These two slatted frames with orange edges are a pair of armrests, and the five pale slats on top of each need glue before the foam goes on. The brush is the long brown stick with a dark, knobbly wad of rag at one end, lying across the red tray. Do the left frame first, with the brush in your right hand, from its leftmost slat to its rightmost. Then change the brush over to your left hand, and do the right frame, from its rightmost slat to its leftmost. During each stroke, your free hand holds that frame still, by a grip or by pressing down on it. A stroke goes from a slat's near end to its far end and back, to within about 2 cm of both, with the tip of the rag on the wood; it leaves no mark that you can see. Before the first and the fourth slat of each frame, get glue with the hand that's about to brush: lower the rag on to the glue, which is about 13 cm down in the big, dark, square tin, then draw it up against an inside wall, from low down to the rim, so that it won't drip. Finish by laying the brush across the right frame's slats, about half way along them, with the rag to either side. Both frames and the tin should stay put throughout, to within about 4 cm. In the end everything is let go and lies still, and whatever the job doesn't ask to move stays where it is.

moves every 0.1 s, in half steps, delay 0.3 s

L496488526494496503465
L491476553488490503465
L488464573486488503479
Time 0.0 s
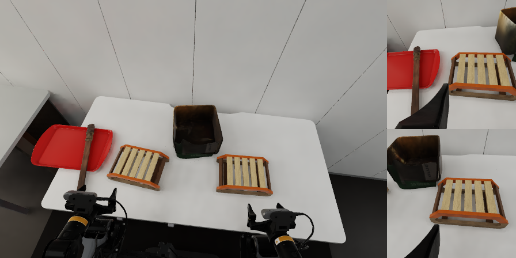C556 R566690296497551586600504501100 L419681307502548588599508493100

L481462584490486503500
L477470586490488503500
L476476588490488501500
L481482564494490501500
L475488562496490500500
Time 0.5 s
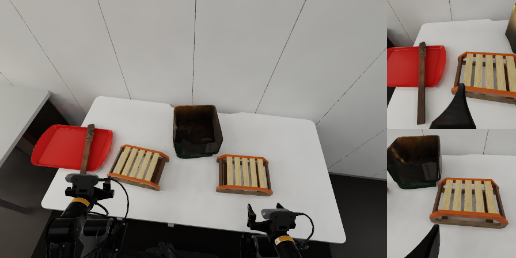C556 R566690296497551586600504501100 L417677318495557582599511499066

L466492569496488498500
L461494582494488499500
L475492560498494498500
L473498557498492498500
L463506561496490500500
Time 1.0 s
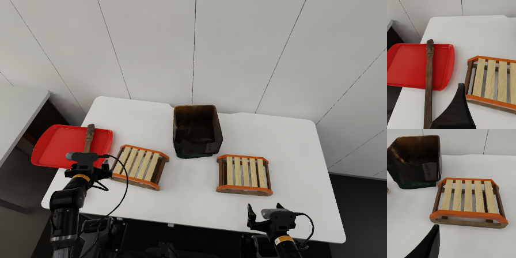C556 R566690296497551586600504501100 L411676332488564576599512506066

L454512574494488499500
L465506555496492500500
L462510551498492500500
L455518554496492498500
L445524565494488499500
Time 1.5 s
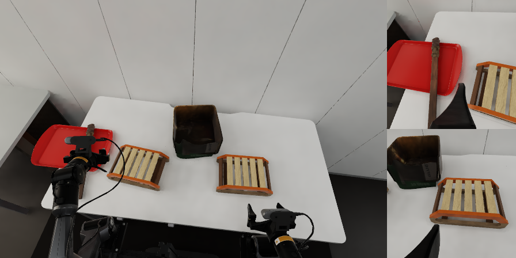C556 R566690296497551586600504501100 L405678344484568571599512511066

L462516549498492498500
L460520546498490498500
L450528547498490498500
L440534553496488498500
L457524540498492500500
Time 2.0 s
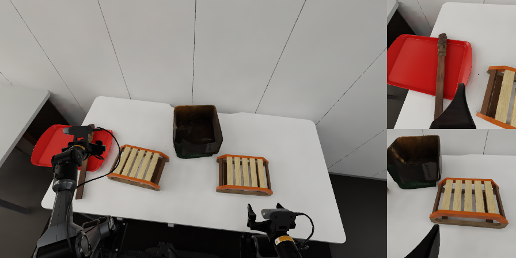C556 R566690296497551586600504501100 L397684354480573565598512516066

L457526538498492498500
L449532539498490498500
L440542543496488498500
L455530532498492500500
L454534528500492500500
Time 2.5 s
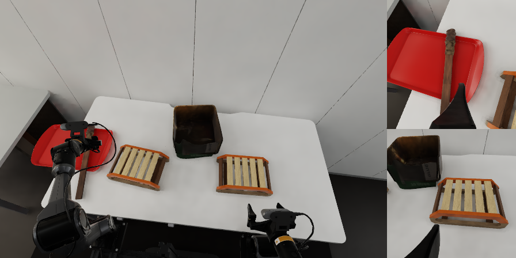C556 R566690296497551586600504501100 L388691360478577560597512521066

L448540529498490500500
L442546531498490498500
L454534526498492498500
L460530520500492500500
L465526517500494500500
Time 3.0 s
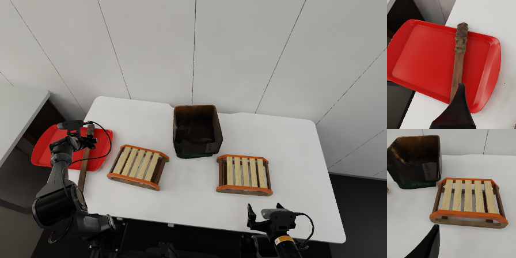C556 R566690296497551586600504501100 L378701367475580554596512526066

L467526515500494500500
L471522513500494500500
L475516512502494500500
L479512512
L479510510
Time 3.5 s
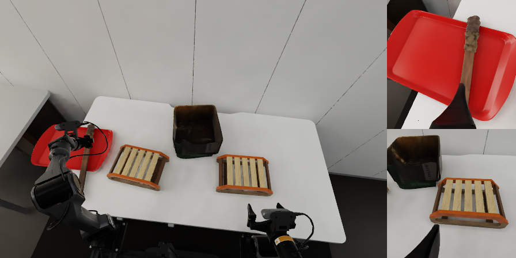C556 R566690296497551586600504501100 L371709369474582550595512530066

L481510510502496500500
L481510510
L483510510
L487504509
L491500509
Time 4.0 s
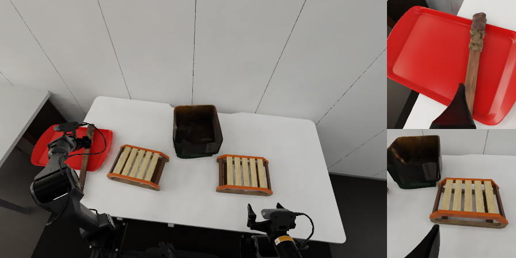C556 R566690296497551586600504501100 L368712370473583549594512531066

L493498507
L493496507
L493496507
L493498507
L494498505
L496498502
hold
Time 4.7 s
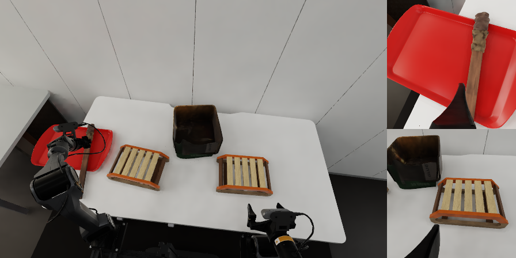C556 R566690296497551586600504501100 L366713370473583549594512532066

hold
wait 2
L497512512485504493500
L494524525473510488500
L494536525463514485500
L498546518458516482500
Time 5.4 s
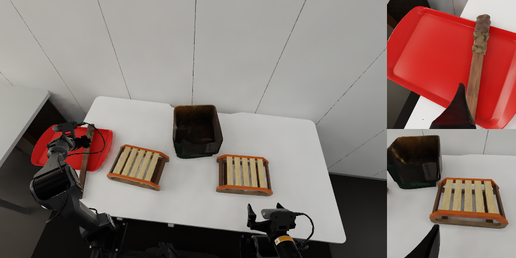C556 R566690296497551586600504501100 L365713372473582550594512533066

L497556514456516482500
L495562512454516482500
L496574504456516484500
L496584498459514486500
L501570492467512489500
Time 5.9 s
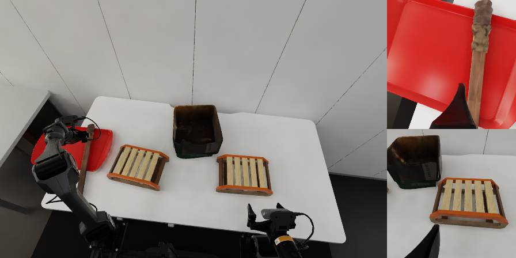C556 R566690296497551586600504501100 L361721379485594532597508523066

L509570485471510488500
L513568483475508490500
L513564483477508490500
L513544485483506493500
L513536485488506495500
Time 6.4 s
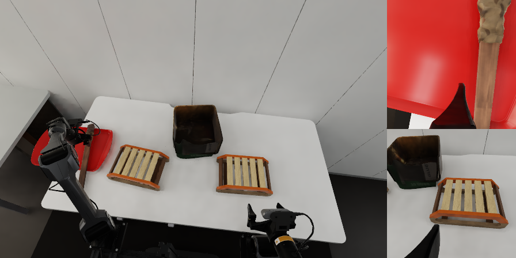C556 R566690296497551586600504501100 L359736381495599512599503515066

L511530489492504499500
L509530491492504499500
L509530491492504499500
L507526491494504499500
L506522495
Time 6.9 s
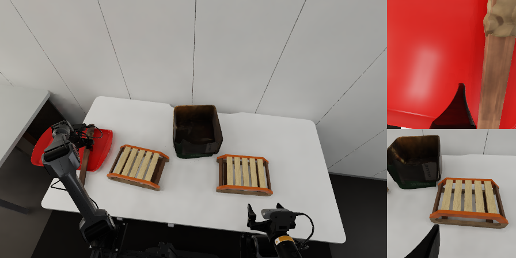C556 R566690296497551586600504501100 L360746379499600505599501513066

L506518495
L508518495
L507520493
L509516493
L509512491
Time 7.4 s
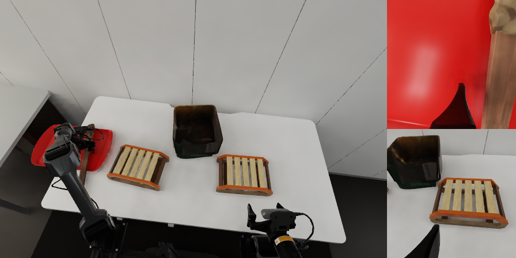C556 R566690296497551586600504501100 L360750379500600503599500513066

L509506491
L509504491
L509504491
L509504491
L509504493
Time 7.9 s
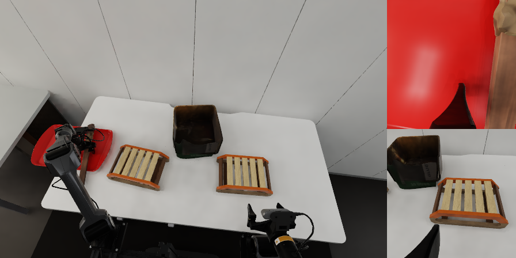C556 R566690296497551586600504501100 L360752379499600503599500513066

L506502495
hold
hold
hold
L500498500498500500460
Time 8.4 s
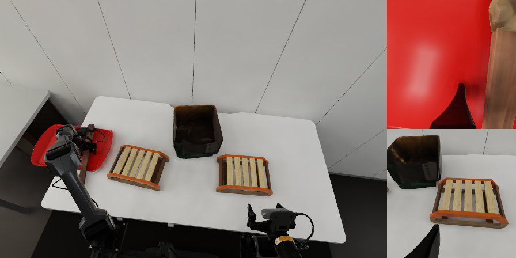C556 R566690296497551586600504501100 L361753378500600502599500512066

L500498498498500500460
L500498500500500500460
L500498502500498500469
L500498502500498500474
L500498502500498500474
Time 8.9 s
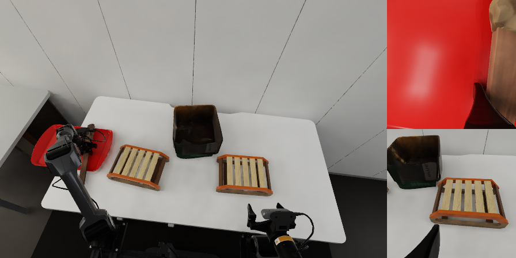C556 R566690296497551586600504501100 L361753378499600502599501511029

R500500500500500500460 L502468498500500498474
R500500500500500500460 L504438496
R500500500500500500464 L503414494498500498490
R500500500500500500483 L500426500
R500500500500500500494 L501426506508498503490
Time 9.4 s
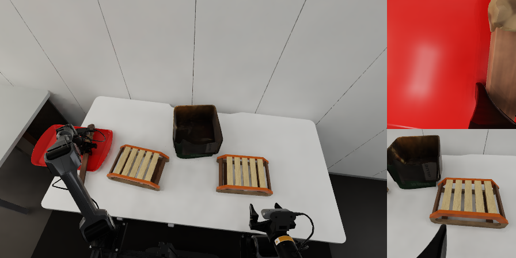C556 R566690296497551586600504501076 L361752378500600501599500511027

L501422512512494505490
L503410516517492507490
L503432512512492503490
L519436512514488499490
L533434513518482494490
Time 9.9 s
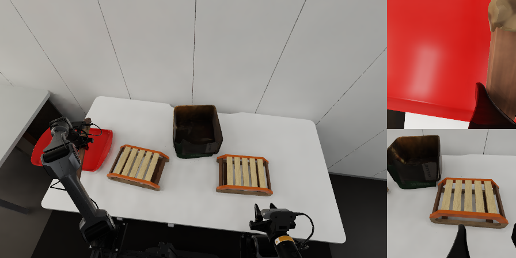C556 R566690296497551586600504501050 L361737379498600504599501511027

L542424518522478494490
L552424520521472490490
L560428519521470486490
L554442515519474486490
L558446515519472482490
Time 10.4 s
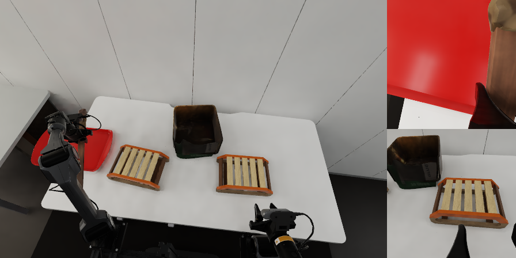C556 R566690296497551586600504501050 L366723381498599514598499521027

L564446517518468480490
L550456516517474482490
L554456519516472480490
L562454523518470476490
L546464518515474483490
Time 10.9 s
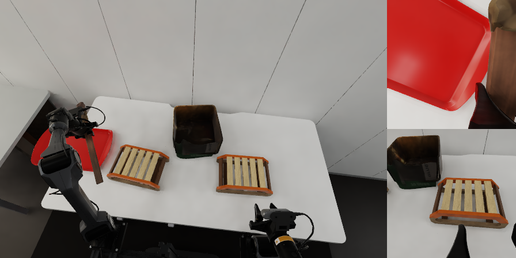C556 R566690296497551586600504501050 L378713383505597523591486538027

L552464526514474479490
L559464531514470475490
L573464536513466469490
L580464539511466467490
L557472529510476475490
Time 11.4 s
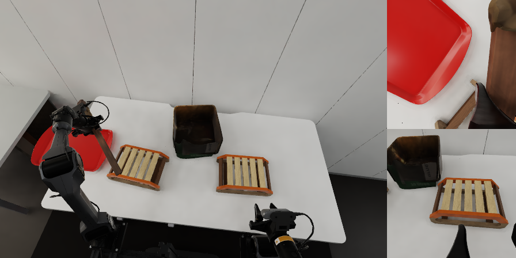C556 R566690296497551586600504501050 L389707386513594531581472552027

L557472527508476475490
L563468531508476473490
L552470526506476475490
R486490525502492504500 L554470525506480475490
R472480551503486508500 L554466525506480475490
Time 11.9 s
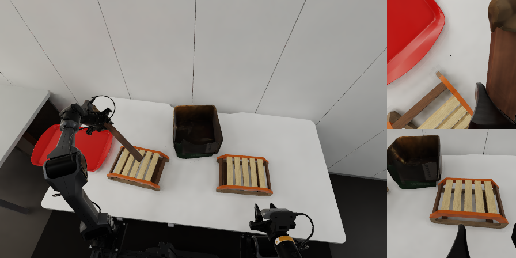C556 R566690296497551586600504501050 L403703391524590537563457564027

R462472572505480512500 L561464527508480475490
R471476555507486509500 L544468522508484481490
R469476555507488511500 L546466520506484481490
R465474563507490513500 L552466520504484478490
R458470574509486515500 L562464521502482474490
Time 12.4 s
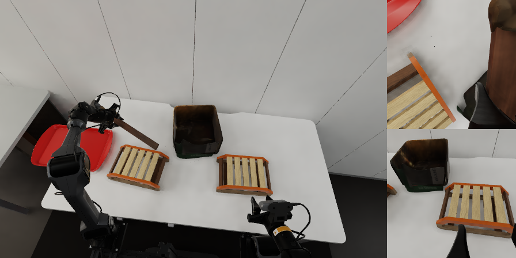C556 R562687303489550586599507509050 L415700394534585539547448572027

R469476555509490511500 L548466518504486480490
R469474555511492511500 L550462518504486480490
R463472561511492513500 L556460517504486478490
R458468572514492517500 L568454518502484474490
R468472553511494513500 L550460516504486480490
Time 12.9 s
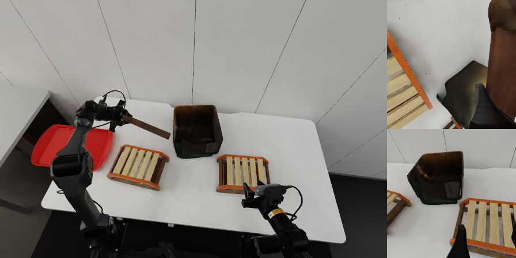C556 R556683315479545587598514517050 L426698396542581541533445577027

R468466553513496515500 L551458514504486478490
R463462557515496515500 L557456513502486476490
R454454568520496520500 L569452512500486472490
R468460551516498517500 L551460512500490478490
R466460551517498515500 L553456509500490478490
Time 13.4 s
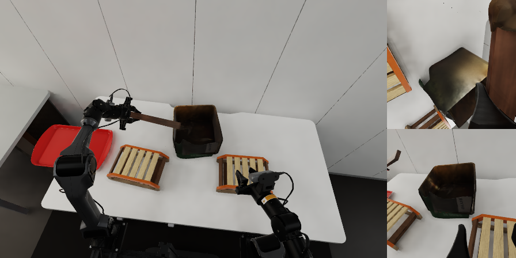C556 R549680326470538588595521524050 L438693397550576542519443580027

R459462556518498517500 L561454507500490476490
R449458565522496518500 L573450506497488470490
R464464547516498517500 L555456505500490478490
R462462547518500517500 L554452503500490478490
R452462552520500518500 L560448503498490474490
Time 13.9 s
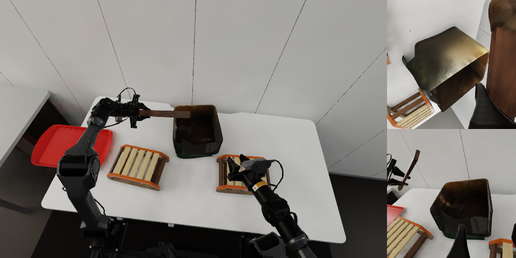C556 R540674337464526590592528529050 L451689397559570541506446584027

R445460561522500520500 L572442500495490470490
R462466544517502515500 L554450501498492476490
R461466542519502514500 L554448497498494478490
R454466544522504518500 L560444495496494476490
R444462551526504520500 L570438492493492470490
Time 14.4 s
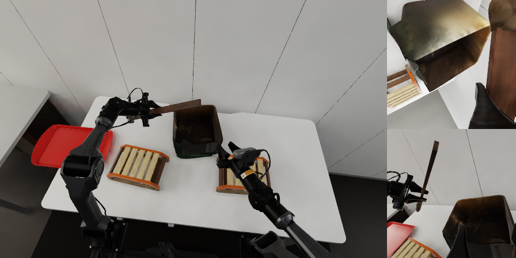C556 R530670348461513591588534533050 L465683396567563540494451587027

R459468538520504516500 L552448495496494476490
R463468535520506516500 L552448493496494476490
R459466536522506518500 L557442489494494476490
R451464540526508520500 L569436484492496473490
R466470529521506514500 L551446487494496478490
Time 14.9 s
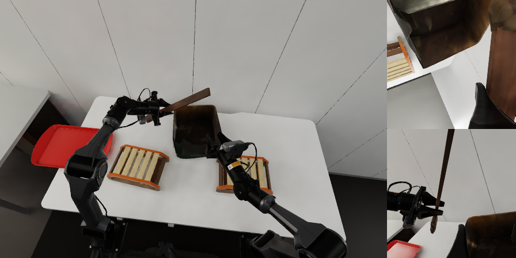C556 R521666357461498592585538536050 L477677393575555537486459590027

R466478529517506513500 L549444486494496476490
R459482534513506513500 L553440483494496474490
R453486538513506515500 L559436481492498473490
R464488529509506511500 L547442484494498478490
R474480528509508507500 L524456494499496486490
